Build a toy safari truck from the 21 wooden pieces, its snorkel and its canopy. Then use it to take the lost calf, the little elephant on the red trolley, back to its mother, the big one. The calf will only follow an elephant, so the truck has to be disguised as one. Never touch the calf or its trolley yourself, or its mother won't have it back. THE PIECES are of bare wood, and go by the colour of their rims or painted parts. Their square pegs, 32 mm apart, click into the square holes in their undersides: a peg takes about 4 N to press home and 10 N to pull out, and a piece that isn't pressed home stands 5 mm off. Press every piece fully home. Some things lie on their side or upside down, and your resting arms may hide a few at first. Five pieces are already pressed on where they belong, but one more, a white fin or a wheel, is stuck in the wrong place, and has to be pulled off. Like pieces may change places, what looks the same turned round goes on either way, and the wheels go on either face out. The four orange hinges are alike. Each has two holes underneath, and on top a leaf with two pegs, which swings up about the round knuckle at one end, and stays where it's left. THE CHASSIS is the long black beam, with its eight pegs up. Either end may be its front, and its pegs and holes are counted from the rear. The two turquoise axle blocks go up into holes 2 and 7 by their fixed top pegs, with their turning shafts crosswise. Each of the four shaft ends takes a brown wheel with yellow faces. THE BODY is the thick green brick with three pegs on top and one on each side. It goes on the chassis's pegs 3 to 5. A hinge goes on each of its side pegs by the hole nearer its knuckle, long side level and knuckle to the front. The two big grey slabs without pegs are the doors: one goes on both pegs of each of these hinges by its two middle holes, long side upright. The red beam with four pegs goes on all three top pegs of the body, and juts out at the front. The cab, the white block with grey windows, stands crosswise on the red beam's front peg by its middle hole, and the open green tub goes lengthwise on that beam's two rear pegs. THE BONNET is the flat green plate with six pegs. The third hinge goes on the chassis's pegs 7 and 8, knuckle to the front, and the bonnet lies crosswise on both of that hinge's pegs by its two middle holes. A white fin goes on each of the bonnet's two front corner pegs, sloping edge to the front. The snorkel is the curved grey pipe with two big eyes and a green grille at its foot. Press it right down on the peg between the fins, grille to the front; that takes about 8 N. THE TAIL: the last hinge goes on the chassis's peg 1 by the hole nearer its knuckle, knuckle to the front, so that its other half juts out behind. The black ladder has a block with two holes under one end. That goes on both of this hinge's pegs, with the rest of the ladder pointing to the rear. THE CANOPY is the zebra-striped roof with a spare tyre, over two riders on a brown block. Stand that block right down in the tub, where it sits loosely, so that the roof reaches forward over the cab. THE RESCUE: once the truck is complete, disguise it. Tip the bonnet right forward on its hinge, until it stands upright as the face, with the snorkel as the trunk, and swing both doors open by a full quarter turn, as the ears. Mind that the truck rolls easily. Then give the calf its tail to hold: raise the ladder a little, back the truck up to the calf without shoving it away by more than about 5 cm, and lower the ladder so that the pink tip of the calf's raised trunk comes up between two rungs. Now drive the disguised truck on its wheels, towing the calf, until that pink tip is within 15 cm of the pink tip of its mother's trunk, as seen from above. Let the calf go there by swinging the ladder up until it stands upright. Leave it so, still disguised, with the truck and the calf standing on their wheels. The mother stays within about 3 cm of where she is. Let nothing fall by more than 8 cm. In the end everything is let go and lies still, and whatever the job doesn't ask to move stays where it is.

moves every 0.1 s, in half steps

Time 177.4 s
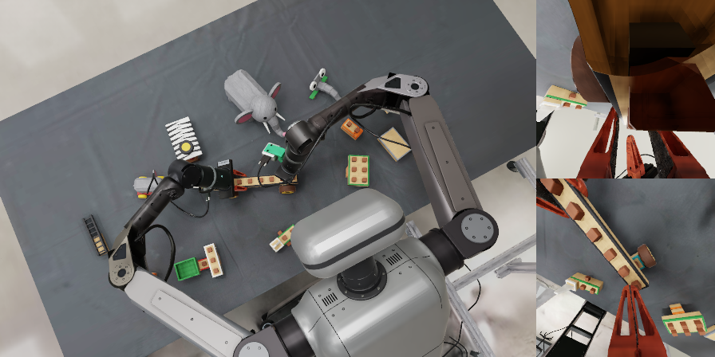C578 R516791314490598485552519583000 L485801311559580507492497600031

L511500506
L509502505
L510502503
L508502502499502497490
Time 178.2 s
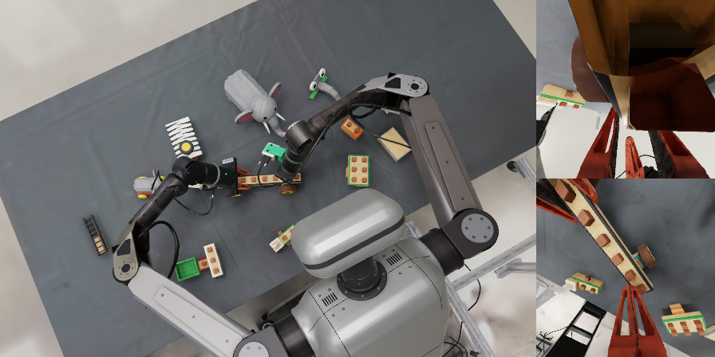C578 R516791314490598485552519583000 L487802312560580506493498600031

L505500503
L505500503
L503502504
L503504504
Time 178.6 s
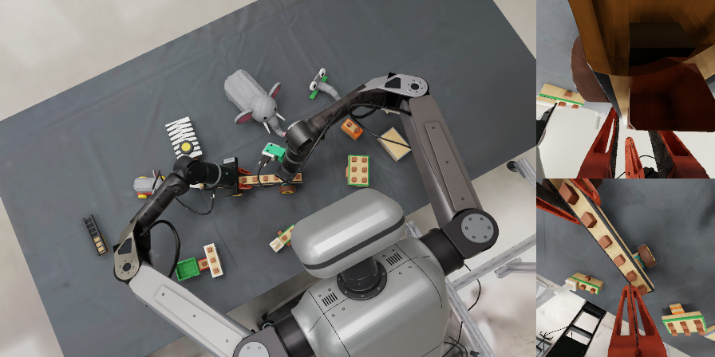C578 R516791314490598485552519583000 L488802313560580506493498600031

L504504502
L504504502
L503502504500502500490
L503502504
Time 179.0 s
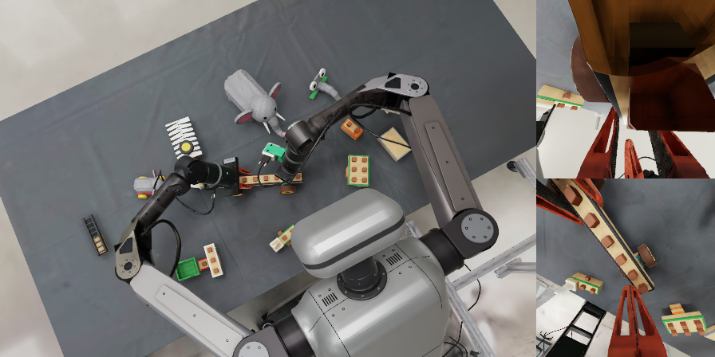C578 R516791314490598485552519583000 L488803313560580506493498600031

L504502502
hold
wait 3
L500500500
L499502502498502499490
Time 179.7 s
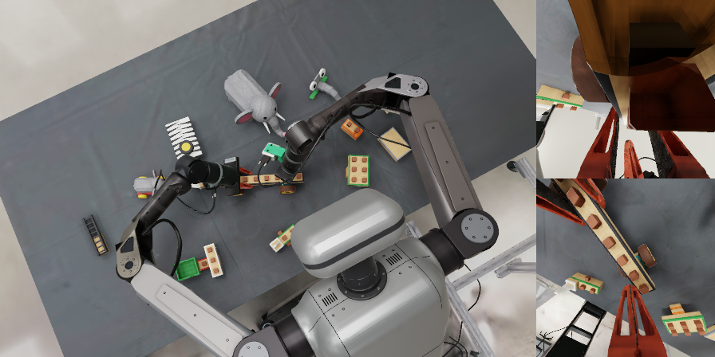C578 R516791314490598485552519583000 L489803313560580505494498600031

L497504501
L500504500
L501504498
L501506498
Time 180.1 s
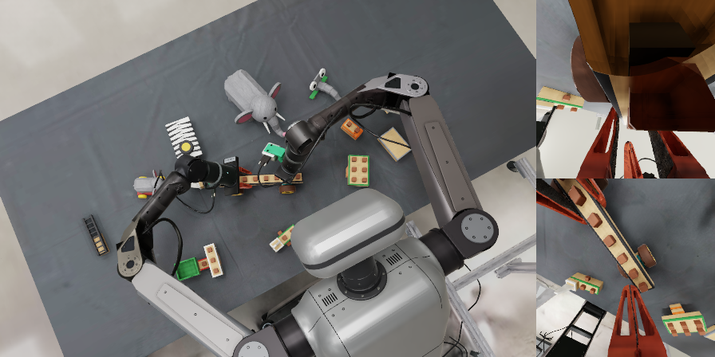C578 R516791314490598485552519583000 L488804313560580505495498600031

L500506500
L501504498
L503502499
L502502501
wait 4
L501504498498502499490
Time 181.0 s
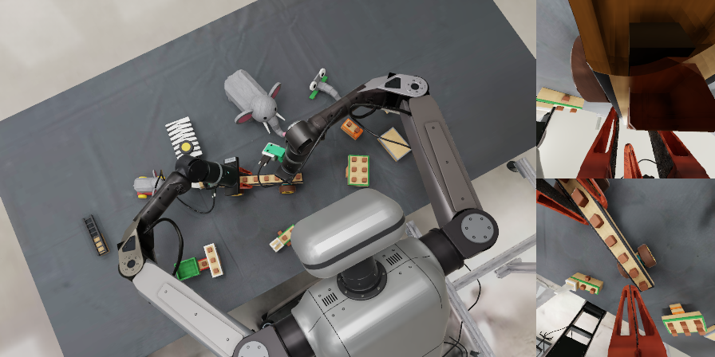C578 R516791314490598485552519583000 L488805313561579504495499600031

L499506497
hold
L501502498
L500502500
L500504500
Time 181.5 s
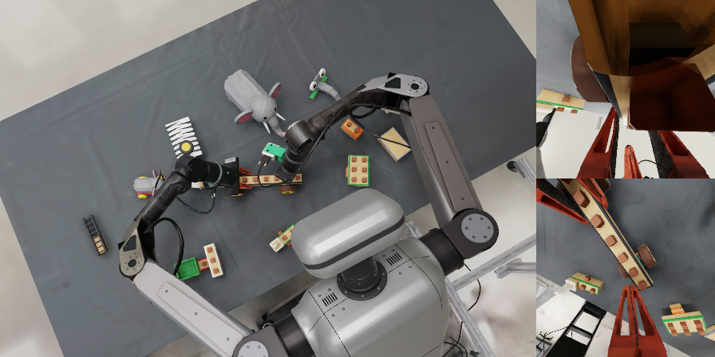C578 R516791314490598485552519583000 L488806313561579504495499600031

L501506498
L501506498
L501506498
L500504500
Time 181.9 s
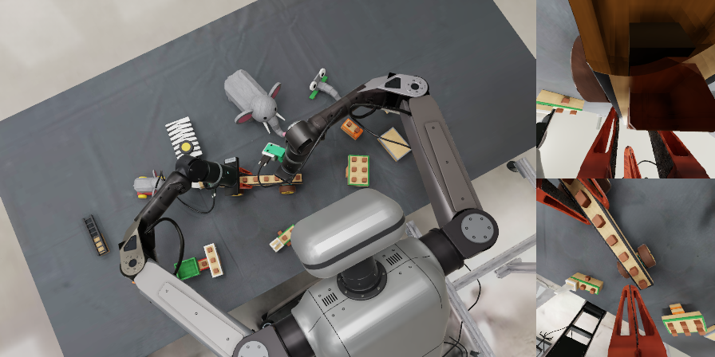C578 R516791314490598485552519583000 L488806313561579504495499600031

hold
hold
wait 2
R499512502
R499524502
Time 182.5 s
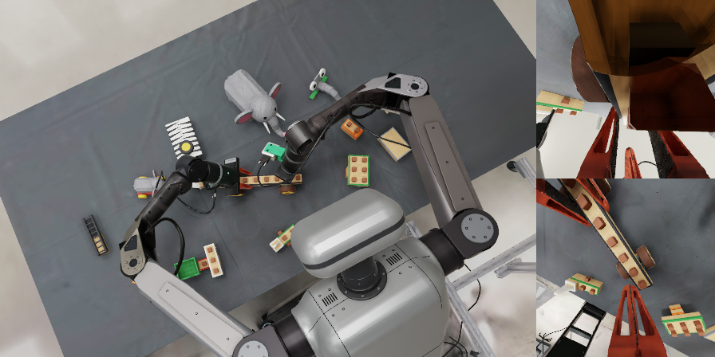C578 R516791315489598485552518583000 L488807313561579503495499600031

R500524500
R501530498
R499534502500502500500
R500530500
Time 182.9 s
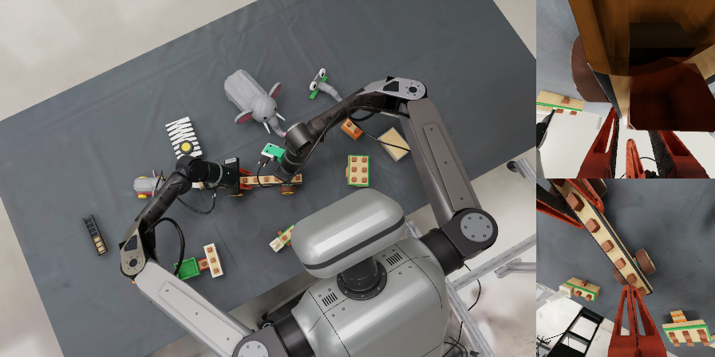C578 R515795315489598486552518583000 L488807313561579503495499600031

R502526496
R500524500
R501526498 L500504500
R502526496 L500508500
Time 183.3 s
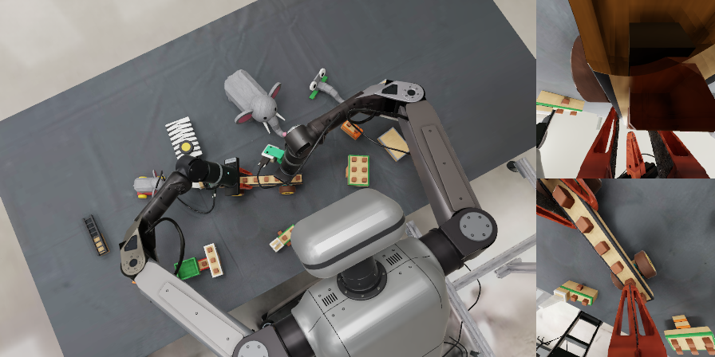C578 R516800315489598486553518583000 L488807313561579503496499600031

R504524497496502498500 L501510498
R505524498 L501512498
R505520498 L498510499
R507522499497502496500 L499510497
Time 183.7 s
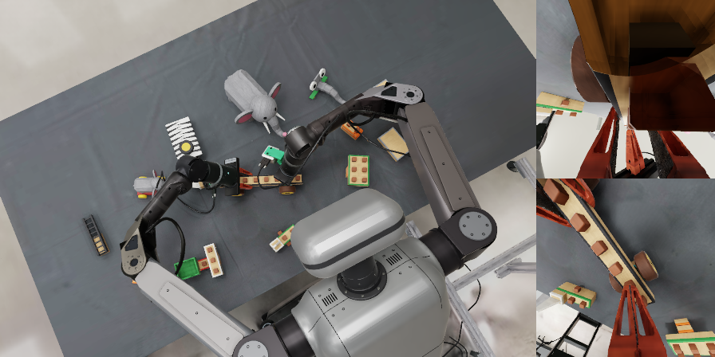C578 R516802315489598486553518583000 L488808313561579503496499600031

R505518498 L500508500
R505516498 L500506500
R502508496498500499500 L501504498
R500502496 L501504498
R497498496499498502500 L501504498
L501504498
R500496500 L501504498
R502494501
R501492498
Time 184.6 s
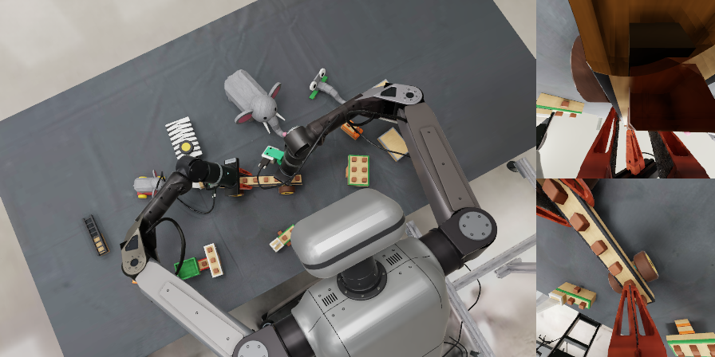C578 R516802315489598485553518583000 L488809313561579503496499600031

R500490500
R500490500
R500490500
R500492500
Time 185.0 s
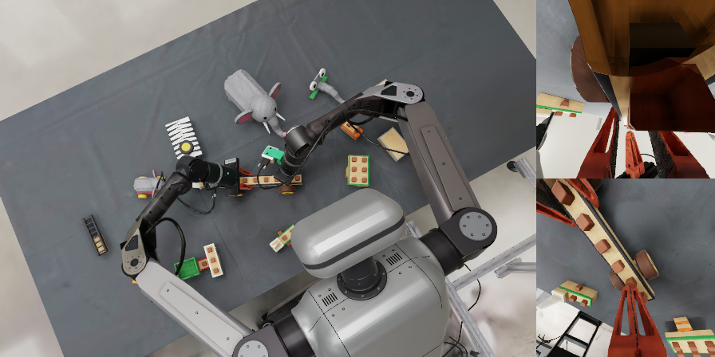C578 R516801315489598485553518583000 L488809313561579503495499600031

R500492500
R500494500
R500494500
R501494498
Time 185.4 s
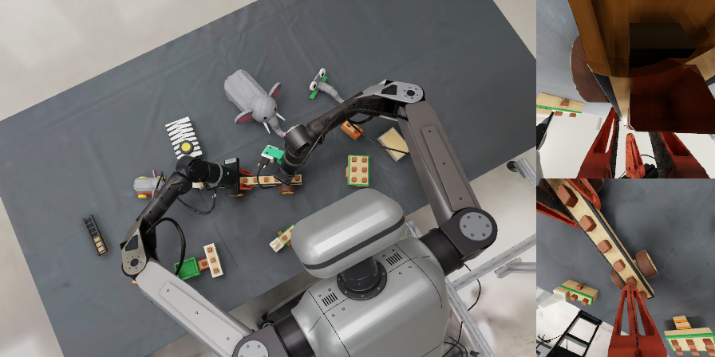C578 R515799315489598485552518583000 L488809313561579503495499600031

R501494498
R500494500
R500494500
R500492500
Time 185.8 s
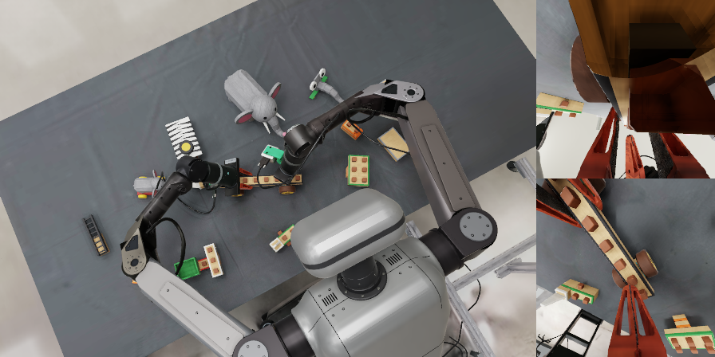C578 R515799315489598485552518583000 L488809313561579503495499600031

R500492500
R500494500
R500494500
hold
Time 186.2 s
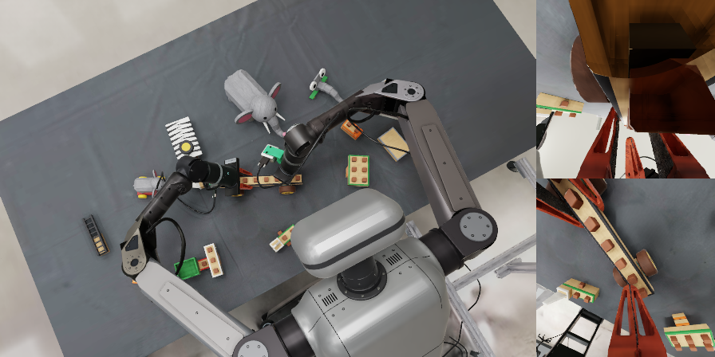C578 R515798315489598485552518583000 L488809313561579503495499600031

hold
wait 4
R512496504 L504498502497500501490
R521490507 L508494502
R527486510 L512492502
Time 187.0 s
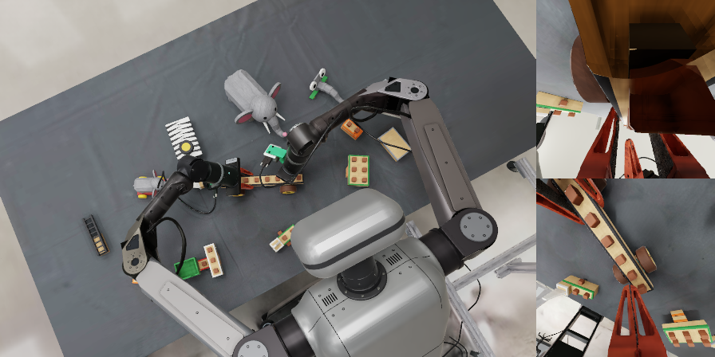C578 R518796315489598485552519583000 L489809313561579503495500600031

R526486514 L512488504
R526486514 L511486506500498500490
R523488512 L508486506
R524488511 L511486508
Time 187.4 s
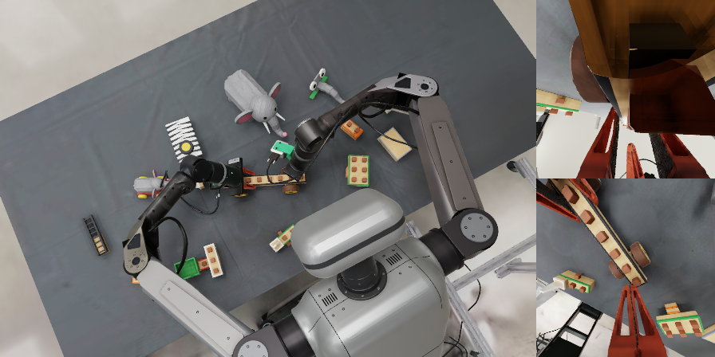C578 R522794317489598485553519583000 L491808314561579503494501600031

R524488511 L515486510
R524488511 L521486511
R521490511 L518486512
R519490510 L516486513
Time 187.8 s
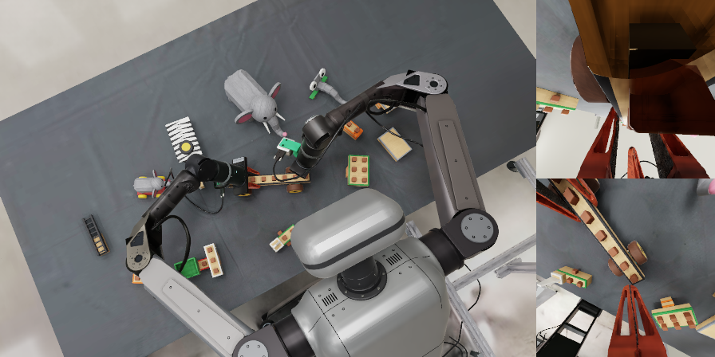C578 R527792318489598485553519583000 L495808314561579503494501600031

R518492509 L514486512
R516492509 L514486512502498501490
R514492508 L511484513
R509496505 L505486512
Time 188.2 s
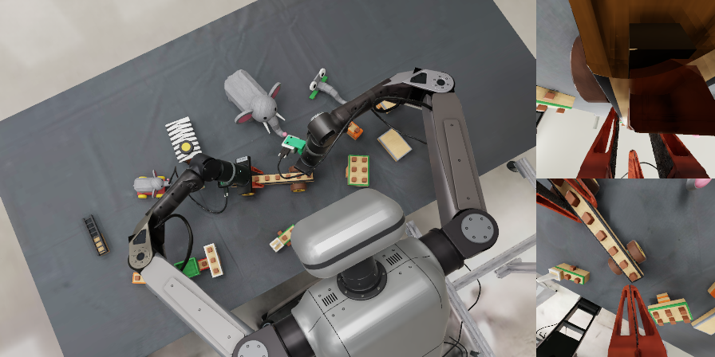C578 R530790319489598485553518583000 L497808315561579503493502600031

L505486512
L507488513
L509488514
L509488512
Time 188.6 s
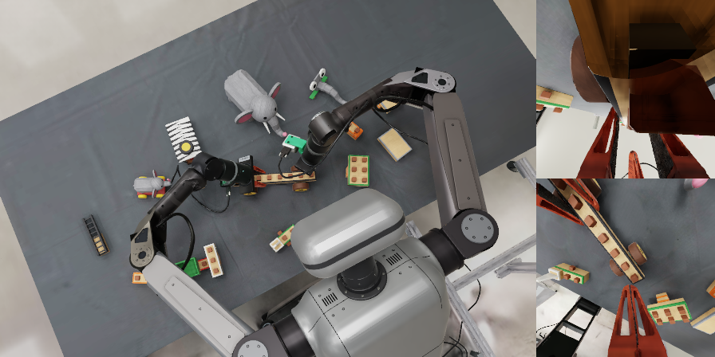C578 R530790320489598485553518583000 L499808315561579503493502600031

L508490511503498499490
L505490512
L505490512
L504490509
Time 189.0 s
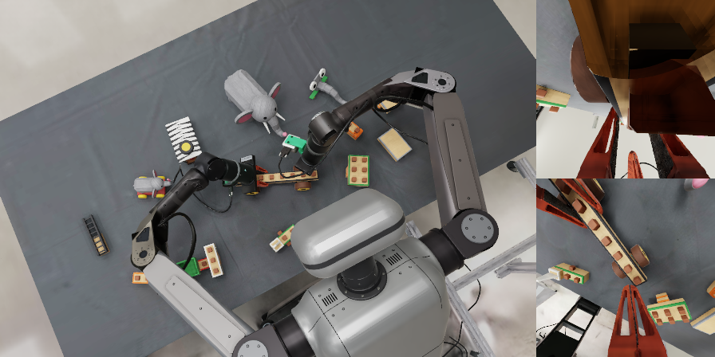C578 R530790320489598485553519583000 L501808315562579504492501600031

L504490509
L506492510
L506492510
L504492509
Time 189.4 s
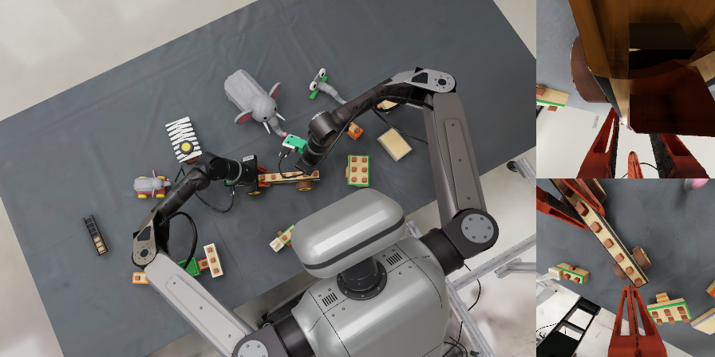C578 R530790320489598485553519583000 L502808316562579504492501600031

L502494510
L502496510
L502498510
L502498510
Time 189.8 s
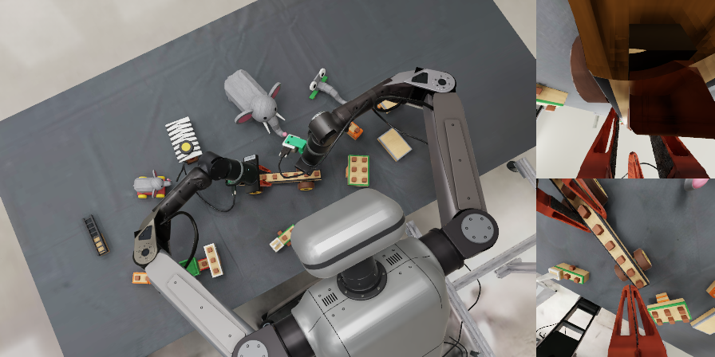C578 R530790320489598485553519583000 L503808316562578503493501600031

L497500510
L497502510
L499502511
L497502510
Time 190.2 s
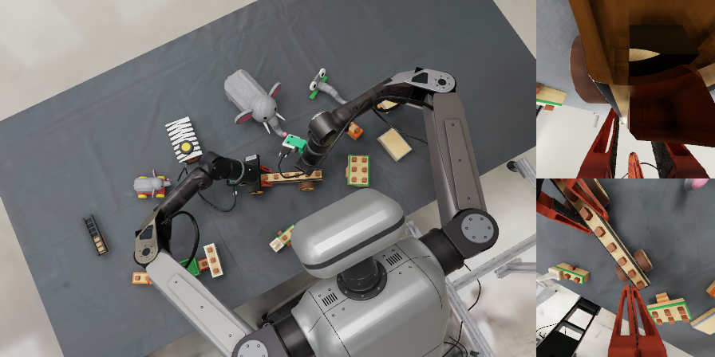C578 R530790320489598485553519583000 L504808316562578503493501600031

L493502510
L488502509
L488502509
L488502509
L488502509
L488502509
L488502509
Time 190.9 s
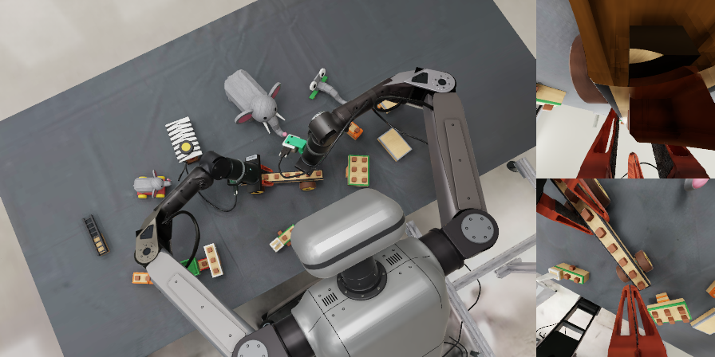C578 R530790320489598485553519583000 L504808316563578503493501600031

L489502508
L489502508
L489502508
L491502509
L491502509
L489502508
L489502508
R511500506501498498500 L489502508501498503515
R522500510502496496500 L491502509501498503515
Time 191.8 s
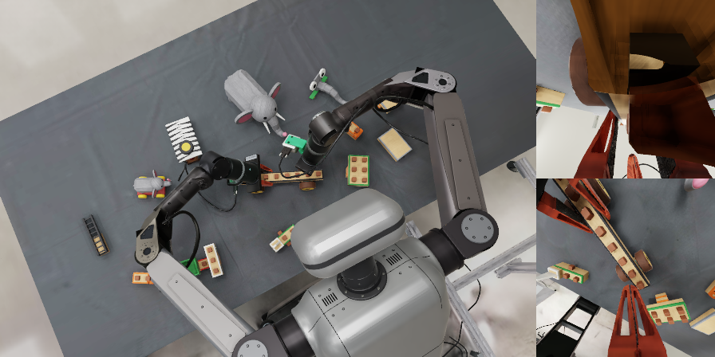C578 R531790320489598485552518583000 L504810316562578504492501600038

R527502512503496495500 L493498505500498500511
R528502515503500495540 L495482504
R528502515500502496540 L491478504
R533502515500502496540 L487474502
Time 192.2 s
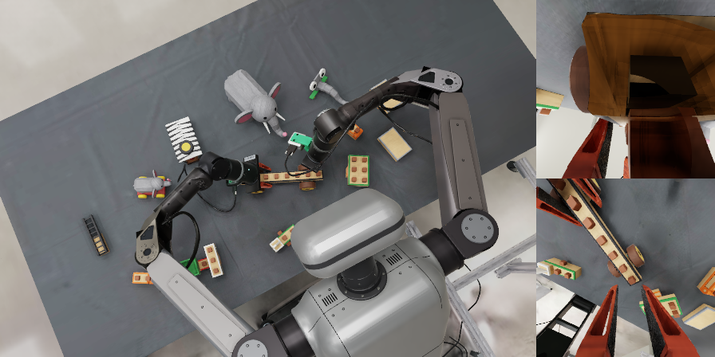C578 R535790322491599486551517584030 L503810316562578504491501600044

R534502516500502496540 L485472503
R533502515500500496540 L485472503
R523502512502500496525 L490478502
R521502511501502498509 L491476500
